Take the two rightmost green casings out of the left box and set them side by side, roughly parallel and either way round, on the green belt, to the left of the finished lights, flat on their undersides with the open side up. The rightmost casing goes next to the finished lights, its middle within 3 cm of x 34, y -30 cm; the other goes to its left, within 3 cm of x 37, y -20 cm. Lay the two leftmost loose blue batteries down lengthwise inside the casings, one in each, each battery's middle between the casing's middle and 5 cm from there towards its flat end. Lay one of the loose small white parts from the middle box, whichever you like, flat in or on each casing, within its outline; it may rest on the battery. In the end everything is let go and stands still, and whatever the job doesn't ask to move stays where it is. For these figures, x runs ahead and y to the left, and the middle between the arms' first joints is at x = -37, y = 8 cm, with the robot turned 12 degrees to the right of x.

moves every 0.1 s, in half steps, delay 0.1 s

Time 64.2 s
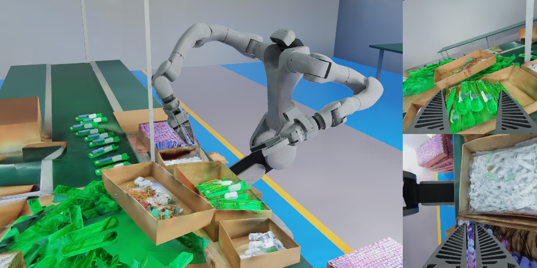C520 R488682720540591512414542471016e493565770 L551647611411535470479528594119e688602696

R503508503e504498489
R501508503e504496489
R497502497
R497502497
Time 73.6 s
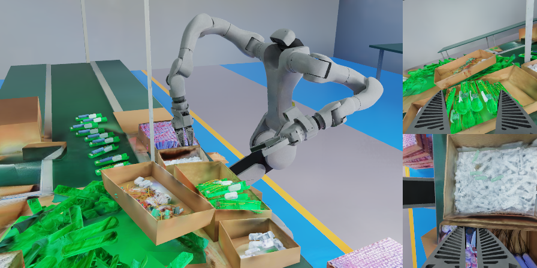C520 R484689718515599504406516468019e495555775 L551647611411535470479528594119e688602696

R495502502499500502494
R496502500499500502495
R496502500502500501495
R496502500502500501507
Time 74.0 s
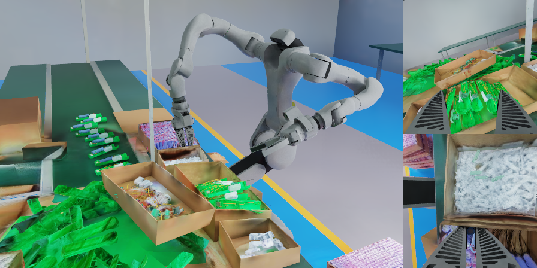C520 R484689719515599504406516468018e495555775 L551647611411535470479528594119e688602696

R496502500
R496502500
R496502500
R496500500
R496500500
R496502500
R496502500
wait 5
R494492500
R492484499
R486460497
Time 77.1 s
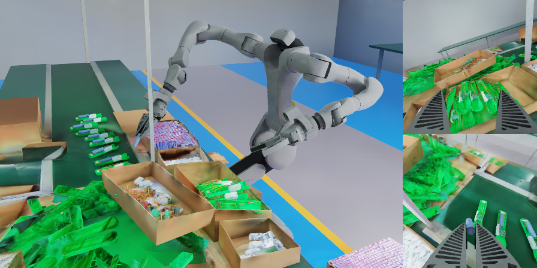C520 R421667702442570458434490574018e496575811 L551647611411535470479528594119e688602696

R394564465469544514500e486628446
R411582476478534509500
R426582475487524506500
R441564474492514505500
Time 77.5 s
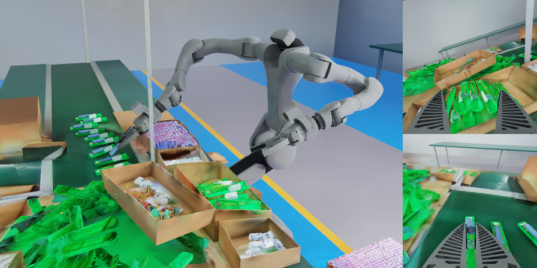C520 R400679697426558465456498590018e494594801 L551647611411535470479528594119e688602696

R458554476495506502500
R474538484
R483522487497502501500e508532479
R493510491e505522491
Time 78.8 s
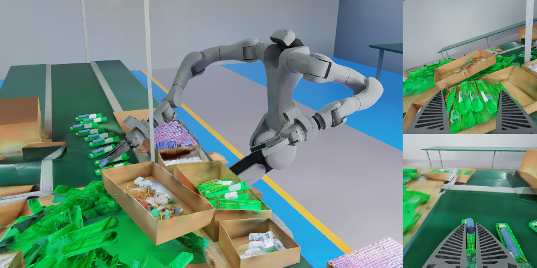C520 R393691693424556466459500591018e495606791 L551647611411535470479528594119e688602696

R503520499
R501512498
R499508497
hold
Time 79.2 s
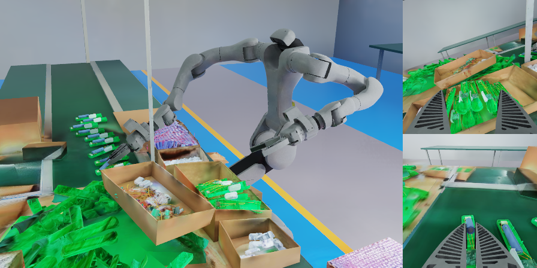C520 R394694693424556466459500591018e496608790 L551647611411535470479528594119e688602696

hold
R501498498500500500514
R501498498500500500506
hold
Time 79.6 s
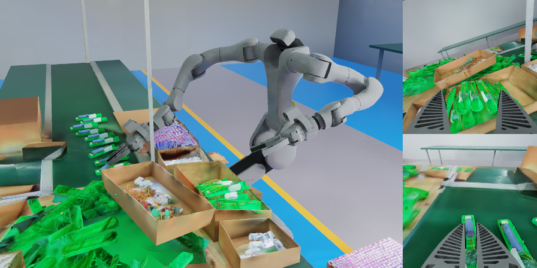C520 R394694693424556466459500591026e496608790 L551647611411535470479528594119e688602696

hold
hold
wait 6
R499490502
R499480502
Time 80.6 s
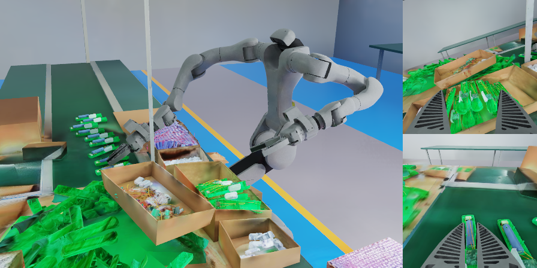C520 R394694693424556466459500591024e496608790 L551647611411535470479528594119e688602696

R499460504
R499442504500498500500
R514430509510488502500
R527428519520480503500
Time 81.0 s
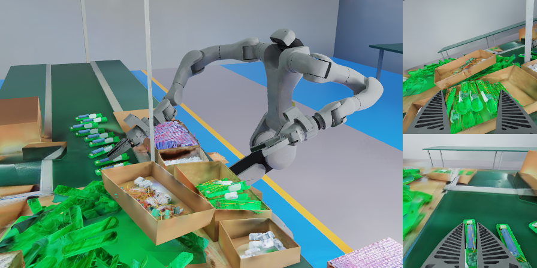C520 R396685693426557465455498589024e494601795 L551647611411535470479528594119e688602696

R548442531536464507500e496432558
R567456538548452509500e501430560
R579470546552446509500
R580468544552444509500
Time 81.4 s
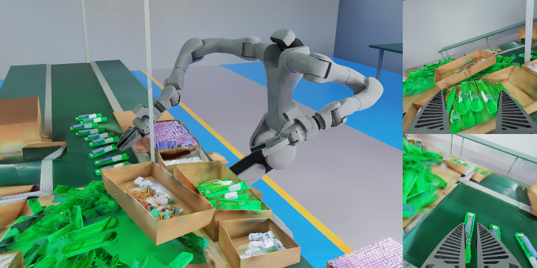C520 R409678699434564462434473570024e493588803 L551647611411535470479528594119e688602696

R576464537552446511500
R574464531551446512500
R573470516548442514495e506440507
R569474504545440517495e505450498
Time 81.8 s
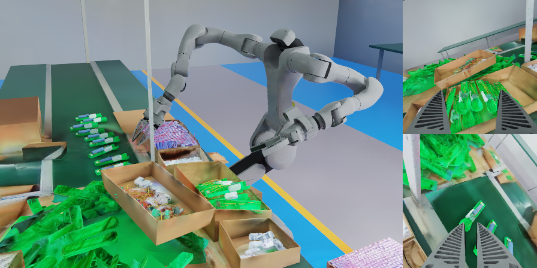C520 R427673706445575463417447516021e494571808 L551647611411535470479528594119e688602696

R567488493541438517494
R563492481538436518494
R560490471537436520494
R561492467537434520500
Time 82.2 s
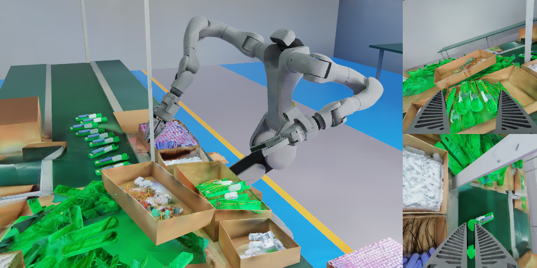C520 R439673705451579462426440469013e495562805 L551647611411535470479528594119e688602696

R561492467537434520500e506446462
R561492467537434520500e509446459
R564498472536436518500
R564496472535434519500
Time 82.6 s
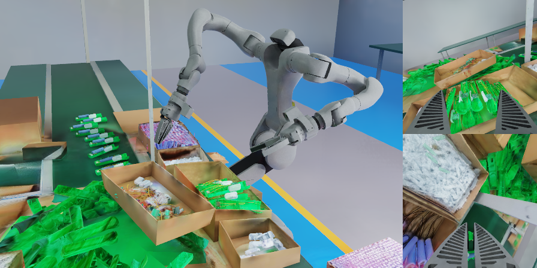C520 R453672699459583463465448422011e497549795 L551647611411535470479528594119e688602696

R562496472537432520500
R562498472539434521500
R559504473537434520500
R558514477537434520500e523472432
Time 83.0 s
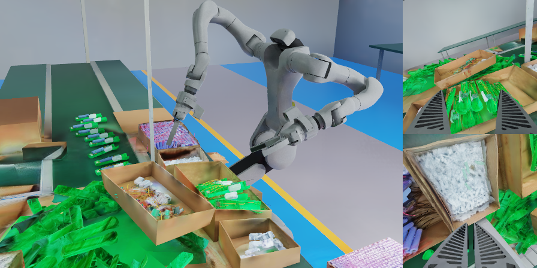C520 R466672692464587467515470406011e502538781 L551647611411535470479528594119e688602696

R550530480534440519500e515492435
R547542477529444515500
R539548482524456511500
R531548490518464509500
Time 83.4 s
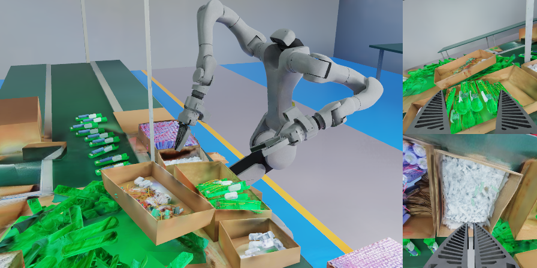C520 R475679688466589471553493416011e505536769 L551647611411535470479528594119e688602696

R521536495513476505500
R516526497508486501500
R508514496504494501500
R504508500
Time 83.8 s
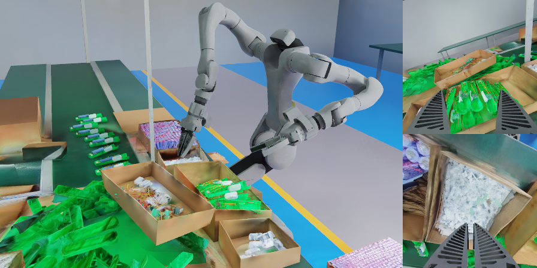C520 R478684687467590472563500422011e506537763 L551647611411535470479528594119e688602696

hold
hold
hold
hold
hold
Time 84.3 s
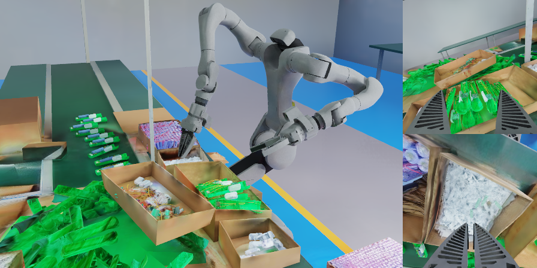C520 R478684687467590473563500422011e506538762 L551647611411535470479528594119e688602696

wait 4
R501506498
R501512498
R502524501
R503534503
R502532505
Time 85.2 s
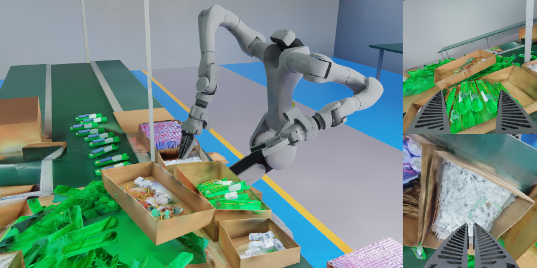C520 R478687687466590472563500422011e505540761 L551647611411535470479528594119e688602696

R501524503
R499516502e488518504
R501514503e489518507
R501512503
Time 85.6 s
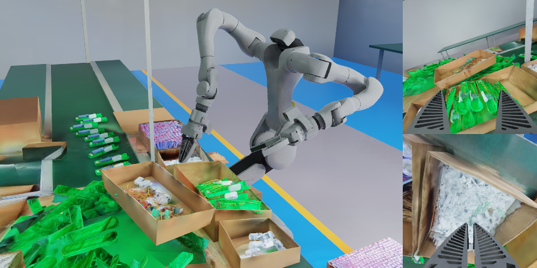C520 R478692687466590473563500423011e503544760 L551647611411535470479528594119e688602696

R500510500
R497506501
R499504502
hold
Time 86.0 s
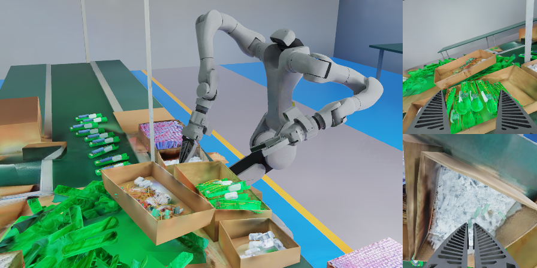C520 R478693687467590472563500422011e502546760 L551647611411535470479528594119e688602696

R499502504
R499502504
R499502504
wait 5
R499502502500500500495
R499502502500500500495
R502498501500498500495
R502498501500498500495
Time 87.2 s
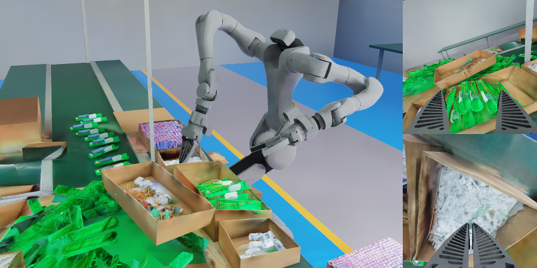C520 R478693687466590473563500423006e502546760 L551647611411535470479528594119e688602696

R503498499500500500495
R502488501501500498507
R502476501
R493446502
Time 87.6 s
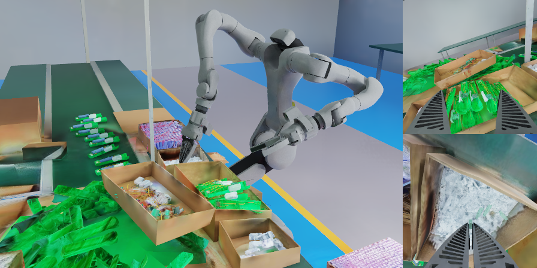C520 R478692688467590473564500423006e503543762 L551647611411535470479528594119e688602696

R488426504
R476416506
R471416510e513452556
R478436509e509468546
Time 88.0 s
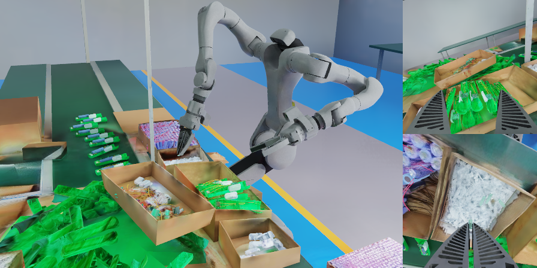C520 R474678690467591473564500423006e505536768 L551647611411535470479528594119e688602696

R486456503
R494476498
R498488495
R500492494
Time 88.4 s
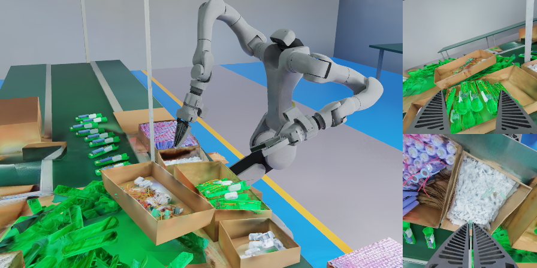C520 R472673692467591473563500422006e506532772 L551647611411535470479528594119e688602696

R500492494
R500492494
R500494494
R501496496
hold
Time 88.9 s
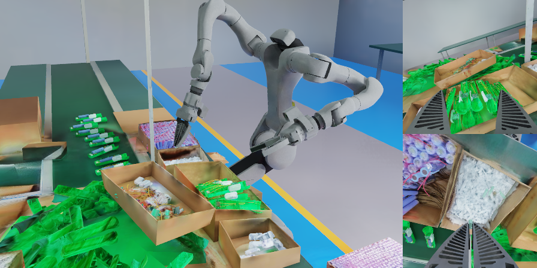C520 R472673691467590473563500423006e506532772 L551647611411535470479528594119e688602696

hold
hold
hold
R492500505499502502500
R483500513
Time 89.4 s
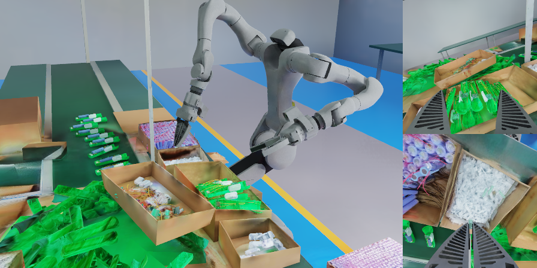C520 R472672691467590473563500423006e506532773 L551647611411535470479528594119e688602696

R457500529499506502500
R441498538497508501500
R419496551497510503500
R403496560496512505500
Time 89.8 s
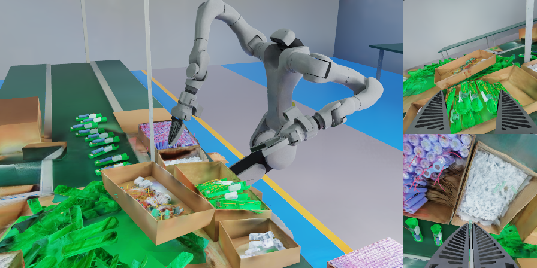C520 R463672697464589473560500420006e505533777 L551647611411535470479528594119e688602696

R393498548496512505500e478528549
R389502536497510503500e471542543
R385514522497512501500
R386518503497510501500
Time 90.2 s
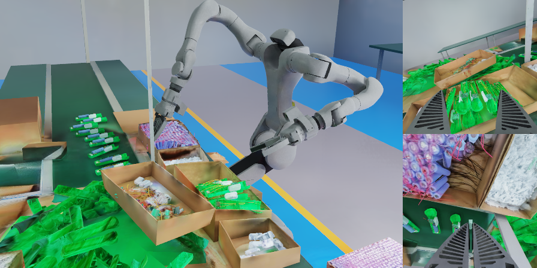C520 R437671705458587474553500415006e501539784 L551647611411535470479528594119e688602696

R385524487500506500500
R387530484502504501500e462592475
R403552481502504501500e463608473
R415576492501506498500
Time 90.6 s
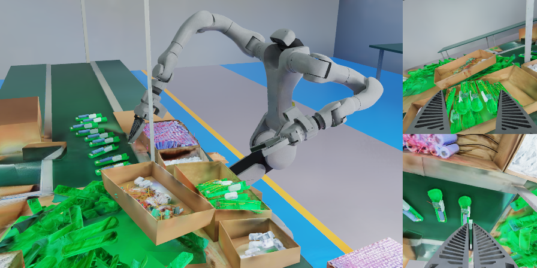C520 R413674701455586474550500414006e495554779 L551647611411535470479528594119e688602696

R445592493
R467596490
R489584496
R502568501
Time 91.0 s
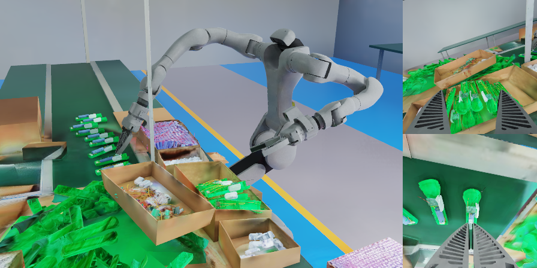C520 R403688699455586475549500413006e492571774 L551647611411535470479528594119e688602696

R505546504
R505532504
R501520503e499522504
R501516503e499520504
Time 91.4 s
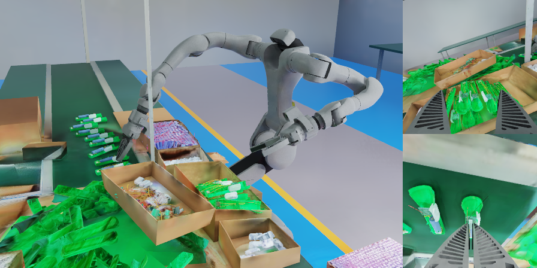C520 R404694698456586474550500413006e491576772 L551647611411535470479528594119e688602696

R504514508
R504510506
R503508503501500498514
R503508503501500498505
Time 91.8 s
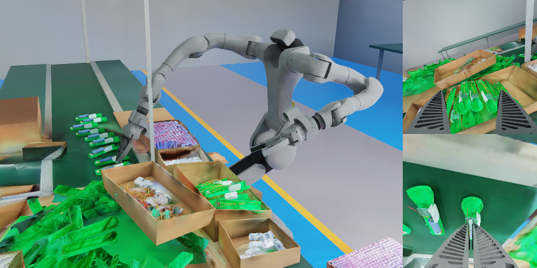C520 R403695699456586475550500413008e491578773 L551647611411535470479528594119e688602696

R504508501
R504506500
hold
hold
